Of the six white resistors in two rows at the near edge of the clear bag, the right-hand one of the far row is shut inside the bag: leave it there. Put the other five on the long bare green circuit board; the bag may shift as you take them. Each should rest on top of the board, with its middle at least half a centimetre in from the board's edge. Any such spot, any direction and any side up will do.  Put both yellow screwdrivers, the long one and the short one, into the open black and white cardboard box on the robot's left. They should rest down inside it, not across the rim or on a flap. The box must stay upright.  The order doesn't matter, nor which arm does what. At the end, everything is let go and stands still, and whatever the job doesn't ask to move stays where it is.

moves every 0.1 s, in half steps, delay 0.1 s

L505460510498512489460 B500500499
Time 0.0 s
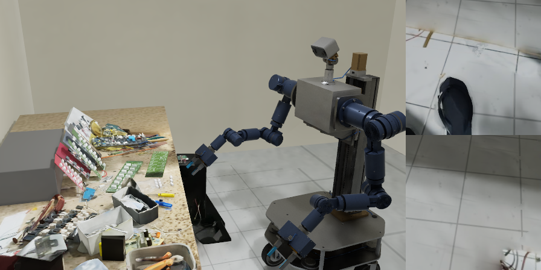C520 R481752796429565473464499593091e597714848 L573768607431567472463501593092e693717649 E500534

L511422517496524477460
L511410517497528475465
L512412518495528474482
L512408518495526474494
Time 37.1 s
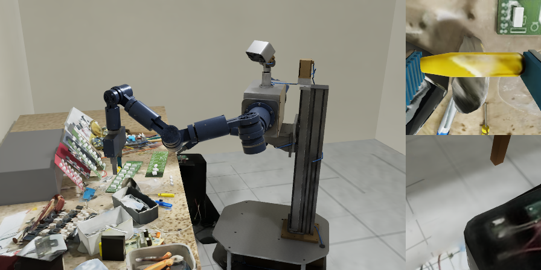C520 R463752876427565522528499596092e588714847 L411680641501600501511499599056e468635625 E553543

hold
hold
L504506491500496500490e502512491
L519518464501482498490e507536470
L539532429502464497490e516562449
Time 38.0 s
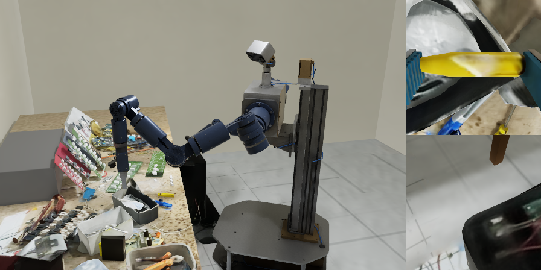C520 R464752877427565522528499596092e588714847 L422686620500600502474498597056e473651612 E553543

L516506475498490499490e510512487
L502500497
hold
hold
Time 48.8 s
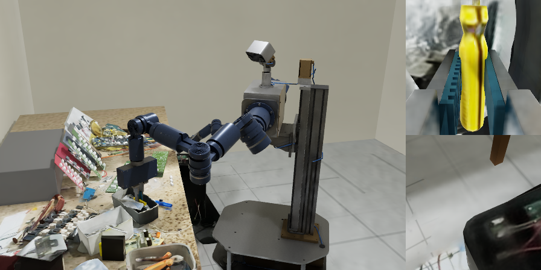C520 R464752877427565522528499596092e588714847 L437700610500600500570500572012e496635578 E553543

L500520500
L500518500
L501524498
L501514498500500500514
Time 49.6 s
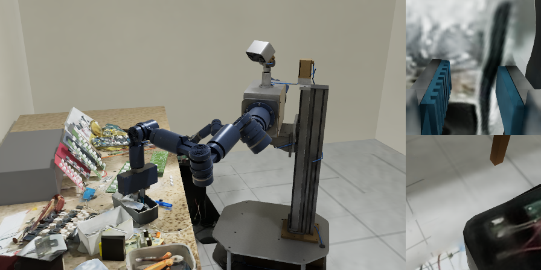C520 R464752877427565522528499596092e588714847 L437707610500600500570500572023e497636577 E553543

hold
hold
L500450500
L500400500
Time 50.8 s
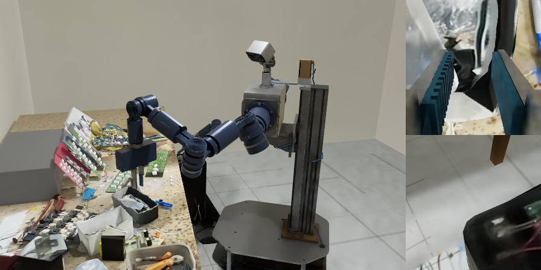C520 R464752877427565522528499596092e588714847 L437682610500600500569500572022e492632581 E553543

hold
hold
hold
hold
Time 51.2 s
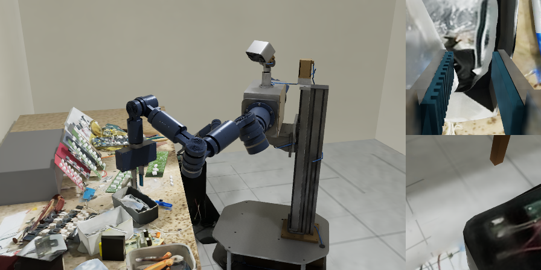C520 R464752877427565522528499596092e588714847 L437682610500600500570500572022e492632581 E553543

hold
hold
hold
hold
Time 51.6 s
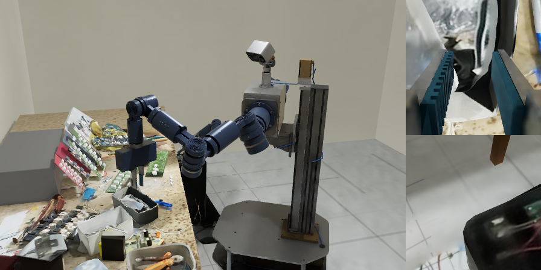C520 R464752877427565522528499596092e588714847 L437682610500600500570500572022e492632581 E553543

hold
hold
hold
hold
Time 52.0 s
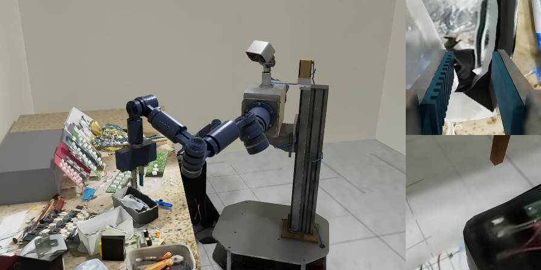C520 R464752877427565522528499596092e588714847 L437682610500600500570500572022e492632581 E553543

done
